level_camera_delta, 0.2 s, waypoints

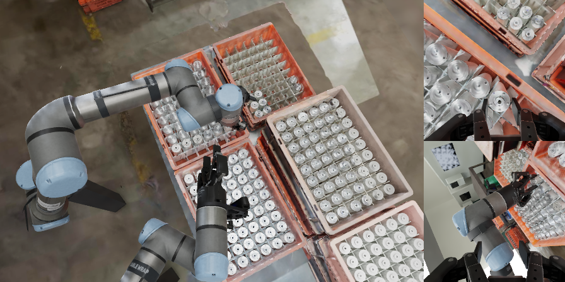R 0 805 219, 0 28 96, -44 86 -25, 62. L 62 1061 400, 4 99 9, 90 0 -43, 41. Camera 1265, 0 95 30, 100 0 0

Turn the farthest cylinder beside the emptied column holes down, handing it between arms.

R500500500500500500499 L500505499500500500499
